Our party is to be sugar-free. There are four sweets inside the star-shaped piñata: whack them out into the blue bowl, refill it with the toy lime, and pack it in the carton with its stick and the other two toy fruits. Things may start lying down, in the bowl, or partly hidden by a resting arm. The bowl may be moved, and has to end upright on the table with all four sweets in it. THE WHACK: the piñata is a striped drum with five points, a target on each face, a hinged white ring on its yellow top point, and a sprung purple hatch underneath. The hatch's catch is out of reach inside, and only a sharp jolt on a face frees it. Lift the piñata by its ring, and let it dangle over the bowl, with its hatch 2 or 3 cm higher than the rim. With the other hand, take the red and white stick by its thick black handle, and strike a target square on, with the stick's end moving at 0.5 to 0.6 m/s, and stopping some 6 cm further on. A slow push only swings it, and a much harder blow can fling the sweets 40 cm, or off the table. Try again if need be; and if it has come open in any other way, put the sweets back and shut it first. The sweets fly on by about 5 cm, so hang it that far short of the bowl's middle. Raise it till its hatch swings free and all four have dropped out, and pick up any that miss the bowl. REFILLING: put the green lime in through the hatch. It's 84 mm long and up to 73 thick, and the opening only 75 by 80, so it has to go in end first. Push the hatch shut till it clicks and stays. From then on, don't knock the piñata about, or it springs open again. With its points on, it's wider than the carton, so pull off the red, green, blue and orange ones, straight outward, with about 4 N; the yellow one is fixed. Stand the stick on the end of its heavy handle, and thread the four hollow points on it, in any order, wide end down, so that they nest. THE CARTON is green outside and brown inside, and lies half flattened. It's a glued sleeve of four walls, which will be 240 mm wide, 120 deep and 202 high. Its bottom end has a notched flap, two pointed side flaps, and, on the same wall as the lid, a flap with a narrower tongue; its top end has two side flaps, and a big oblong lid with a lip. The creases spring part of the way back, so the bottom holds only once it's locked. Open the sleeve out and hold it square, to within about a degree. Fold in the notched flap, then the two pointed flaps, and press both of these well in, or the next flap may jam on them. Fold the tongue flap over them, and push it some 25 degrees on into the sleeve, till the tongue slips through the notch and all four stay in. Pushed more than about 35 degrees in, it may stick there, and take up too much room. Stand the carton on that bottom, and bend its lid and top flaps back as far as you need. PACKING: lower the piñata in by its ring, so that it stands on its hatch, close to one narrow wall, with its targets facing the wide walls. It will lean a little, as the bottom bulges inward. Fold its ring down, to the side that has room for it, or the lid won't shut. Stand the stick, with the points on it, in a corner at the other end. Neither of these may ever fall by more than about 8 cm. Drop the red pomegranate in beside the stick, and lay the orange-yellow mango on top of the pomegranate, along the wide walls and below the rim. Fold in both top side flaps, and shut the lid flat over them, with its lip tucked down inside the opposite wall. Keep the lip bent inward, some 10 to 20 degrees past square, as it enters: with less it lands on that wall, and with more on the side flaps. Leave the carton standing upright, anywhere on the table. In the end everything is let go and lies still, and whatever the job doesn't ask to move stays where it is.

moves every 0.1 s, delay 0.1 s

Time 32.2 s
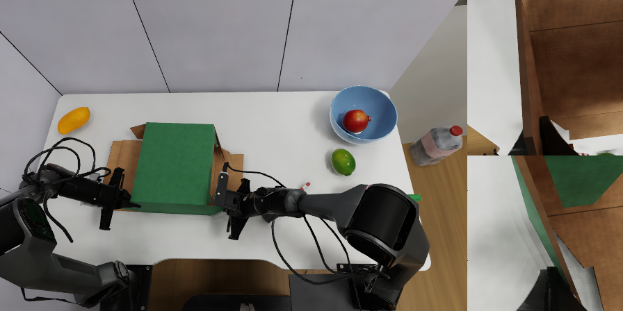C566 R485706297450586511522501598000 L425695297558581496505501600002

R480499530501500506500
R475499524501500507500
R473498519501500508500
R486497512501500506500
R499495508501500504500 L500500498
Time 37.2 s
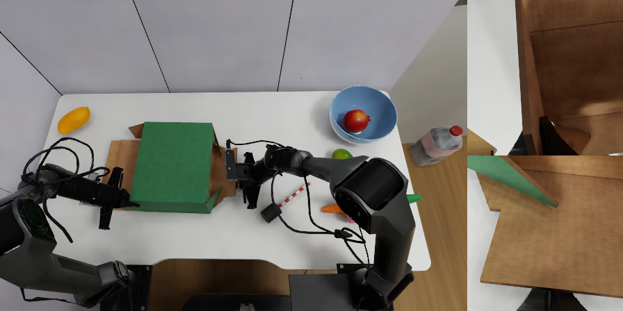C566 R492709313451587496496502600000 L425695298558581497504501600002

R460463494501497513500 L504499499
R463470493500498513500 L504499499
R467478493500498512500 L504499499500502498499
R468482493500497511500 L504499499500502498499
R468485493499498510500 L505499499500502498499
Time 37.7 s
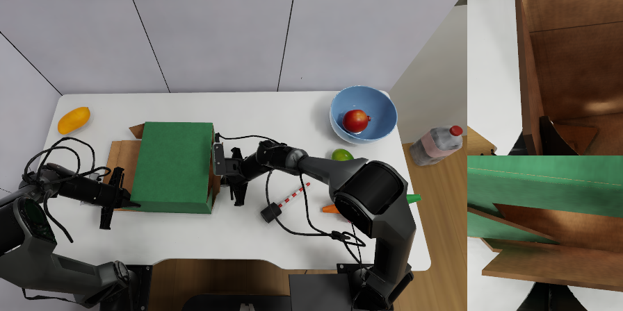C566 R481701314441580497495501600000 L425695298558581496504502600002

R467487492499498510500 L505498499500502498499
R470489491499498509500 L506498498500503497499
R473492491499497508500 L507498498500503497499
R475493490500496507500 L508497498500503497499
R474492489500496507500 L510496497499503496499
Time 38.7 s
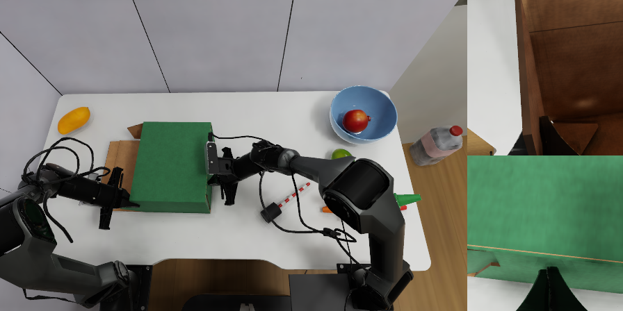C566 R473701314433574496495500600000 L425695298557582496504502600002

R474496484498496505500 L512496497500504495499
R479495484498496504500 L512496497500504495499
R481495484498496504500 L512496497500504495499
R483494484498496503500 L512496497500504495499
R483494484498496503500 L512496497500504495499
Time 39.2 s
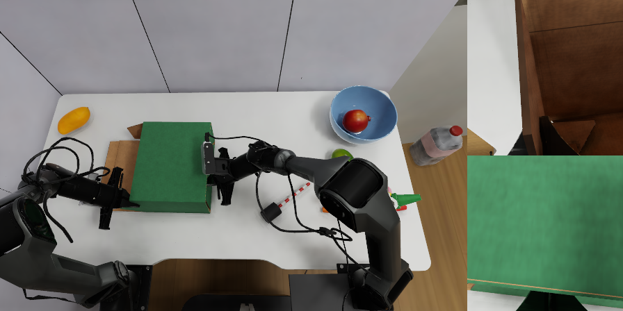C566 R471701315432573496494500600000 L425695298557582496504502600002

R483494484498497503500 L512496497500504495499
R483494484498496503500 L511496497500504495499
R483494484498496503500 L512496497500504495499
R483494484498496503500 L512496497500504495499
R483494484499496503500 L512496497500504495499
R483494484499496503500 L512496497500504495499
R484494484498497503500 L512496497500504495499
R484494484498497503500 L512496497500504495499
R483494484498496503500 L512496497500504495499
R500500500500500500500 L500500500500500500499
hold
R498500498
R498499498
R498499498
R498500498
R498500499
R498499499
R498499498
R498500498
R498499498
R498499498
R498499498
R498500498
R498500498
R498499498
R498499499
R498500498
R498499498
R503498498
R508497498500500499500
R520494497500500497500
R530491496499499495500 L500500501
R536489496499499495500 L500500501501501500499
R535488495499499495500
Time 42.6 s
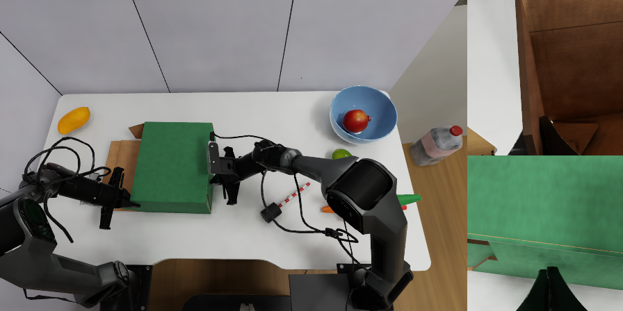C566 R477700315434575497494499600000 L426695297558581495505502600002

R529491492498499496500 L496501503
R525493491498499496500 L494502504
R522494491498499497500 L494502505
R520494492498499497500 L494502505
R516495493498499498500 L494501505
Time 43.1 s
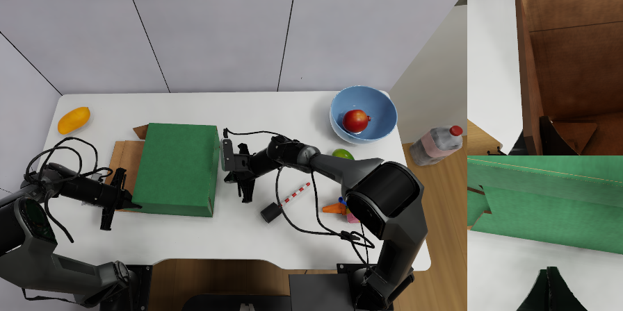C566 R487696315438579497495499600000 L427695297559581494507502600002

R514496492498499498500 L494501505
R511497492498498499500 L494502505
R511497492498498499500 L494502505
R511497492498499499500 L494501505
R512497493 L494501505
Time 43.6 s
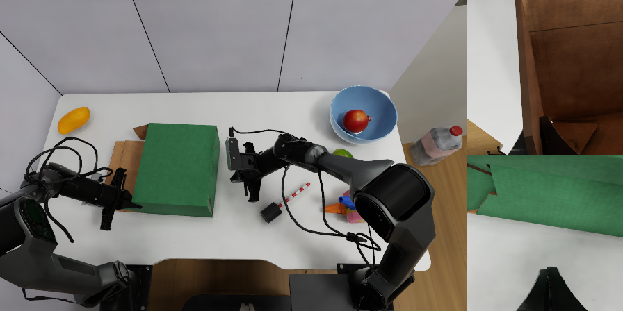C566 R491695315440580497494500600000 L427695297559581494507502600002

R509497493498499499500 L494502505
R506498493 L494502505
R504499492 L494501505
R503499493 L494501505
R503499493 L494501505
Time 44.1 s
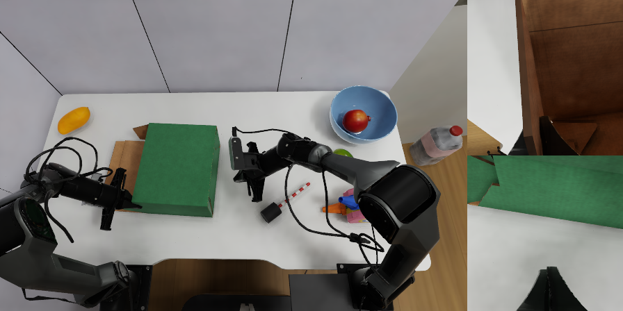C566 R493695315441580497494500600000 L427695297559581494507502600002

R503499493 L494502505
R503499493 L494501505
R503499493 L494501505
R503499493 L494502505
R503499494 L494501505
R502499496 L494501505
L494502505
L494501505
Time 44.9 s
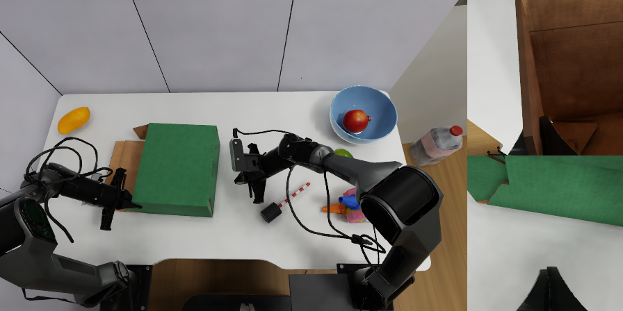C566 R494694313441580495494501600000 L427695297559581494507502600002

L494501505
L494502505
R496492502502499501500 L494496505502497503499
R492484505504499503500 L494491505504496504499
R485469509507500504500 L493479508508495508499
R479456513510502504500 L491469512512495511499
R478453512509508501500 L488462520517497513499
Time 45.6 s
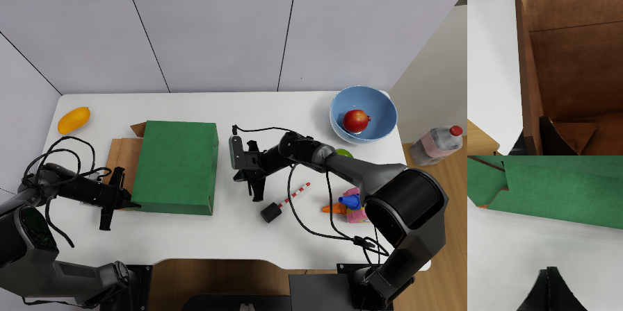C566 R492689314439579498494497600000 L427691297556583498505499600002

R480457511507513497500 L486459526521498514499
R483462511506519495500 L483458532523500515499
R485465512506523495500 L481458535523501516499
R485466511506525499500 L482464532520504518499
R485466511507525502500 L483469528517506521499
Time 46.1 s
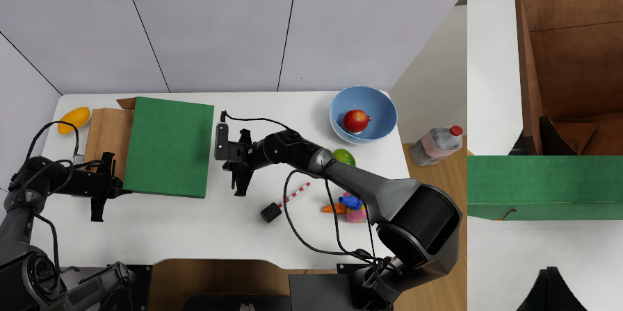C566 R486675317447583515513490599000 L425677304544588516510477597002

R485465511508525506500 L483474525516507523499
R484464510508524508500 L482475526516507524499
R484464509508523512500 L482473528517506524499
R483464508508522514500 L482471529519506524499
R483464508508521517500 L483469530520505524499
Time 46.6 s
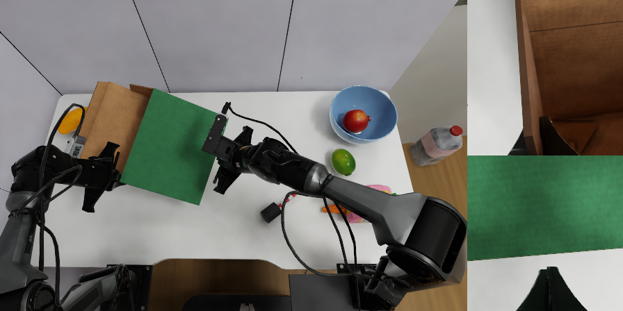C566 R483664320455580540546483587000 L422671308523595521534472590002

R483464506508519518500 L483467531521505523499
R482464505507517520500 L484465532522505522499
R483465504506515521500 L485463533524505521499
R484468503505513522500 L486460535525505520499
R484470501505512522500 L487458536526506519499
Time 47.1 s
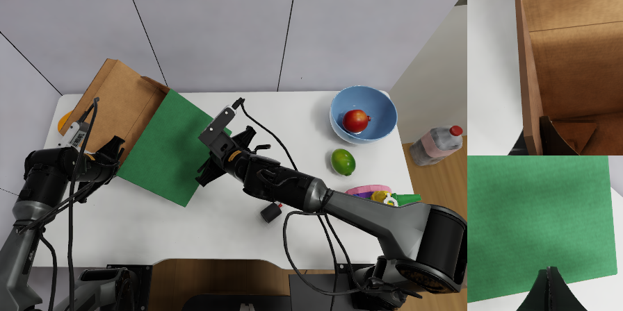C566 R479653323454565560572489568000 L419665313499594535555471579002

R486477499504508518500 L488456536526506519499
R488483498503504513500 L490454537527506518499
R491489497502500508500 L492454538527507517499
R492493496501498504500 L495455538527508517499
R492495496501497502500 L501465536524511516499
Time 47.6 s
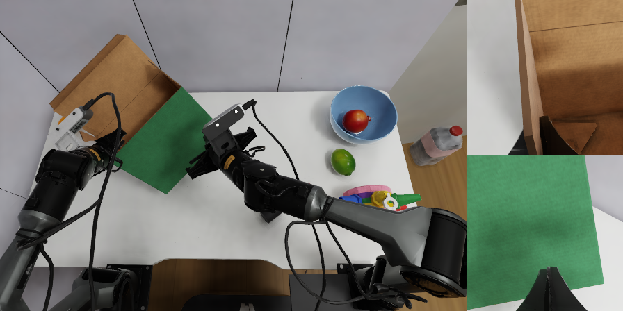C566 R477646325451554569582500557000 L415656322481582555571473565002

R492496495501497502500 L507474534521513516499
R492496495501497502500 L512488527517515515499
R492496495501497502500 L516498522514517515499
R493496496501497502500 L519507517510519514499
R493496496501496501500 L521510514509520512499
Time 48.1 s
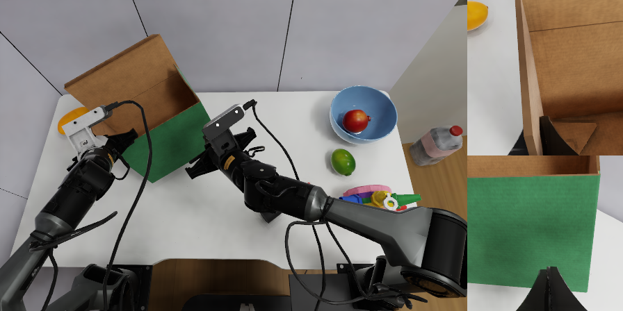C566 R477646325451553569582501557000 L416656328474567570588486546002

R493497496501496501500 L518503513508515507499
R493496496501497501500 L517501512507513504499
R493497496500497502500 L516500512506512502499
R493497496500497502500 L516501511506511502499
R493497496500497502500 L515500510505509500499
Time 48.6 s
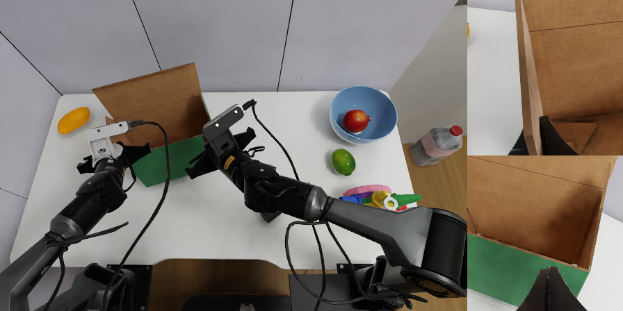C566 R477646325451553569582500558000 L420663329477562575596500529002

R493497496500497501500 L513498509505507498499
R494497496500497501500 L512499509505506498499
R494497496501497501500 L511501508504505498499
R494496497501498502500 L510502507503505498499
R494496497501498502500 L509503506502505498499
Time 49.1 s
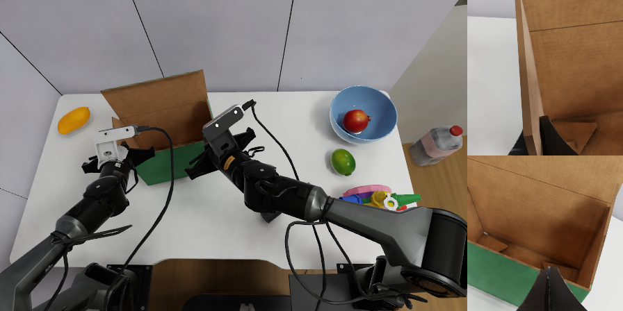C566 R477646324451553569581500558000 L421665330479559578597501525002

R494496497501497502500 L509504506502505498499
R494497496501497501500 L508502506501504498499
R494497496501497501500 L507501505501504499499
R494496497501497501500 L507500504501504499499
R494497497 L508500505501504499499
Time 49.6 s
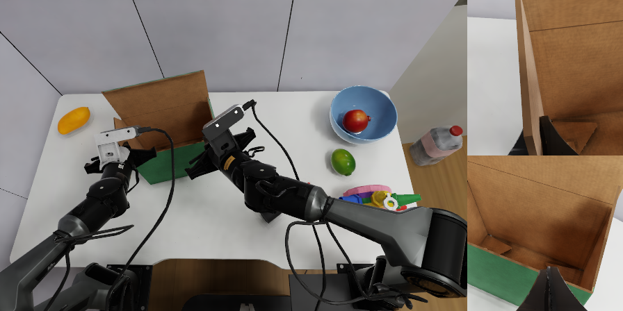C566 R477646324451553569582501558000 L422666331480559579597499525002

R494497497 L508500505500504499499
R494497496 L507499504500505499499
R494496496501497501500 L507499504500505499499
R494496497 L507499504500505499499
R494497497 L507499504500504499499
R494496497 L507499504500504500499
R494497496 L506499504500504500499
R494496496 L507499504500505499499
R494497497 L507499504500505499499
R491497503501497502500 L507499504500505499499
R489497509501497502500 L507499504500504499499
R484496522501496502500 L507499504500504500499
R480497533501496502500 L506499504500504500499
